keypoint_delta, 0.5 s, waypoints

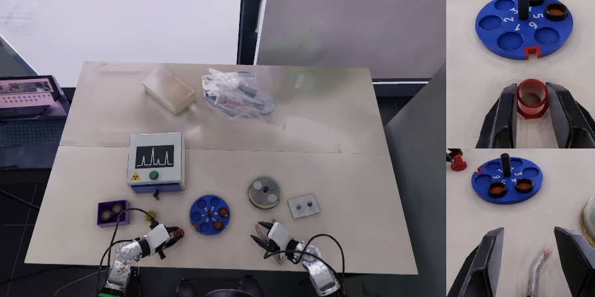R 109 923 168, -76 42 50, 56 2 83, 42. L -138 958 166, 74 50 44, 51 0 -86, 23. Camera 985, 0 90 43, 100 0 0

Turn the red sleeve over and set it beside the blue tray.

R501495509488489479488506488 L505489497489496522514493483
